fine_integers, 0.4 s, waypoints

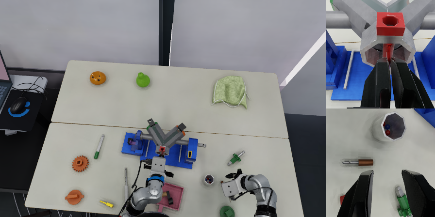R 248 -275 107, 22 40 -89, 87 34 36, 30. L 323 2 146, 92 -10 -39, -10 -99 0, 3. Camera 39 -18 1109, 47 3 -88, 6 -100 0
24827,-27467,10709,-16260,-25464,-7234,3043,32303,202,14611,25672,-1324,16999,341

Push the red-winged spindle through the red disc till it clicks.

23749,-35370,6214,-16045,-27793,804,2933,32295,191,14612,25661,-1326,17004,0
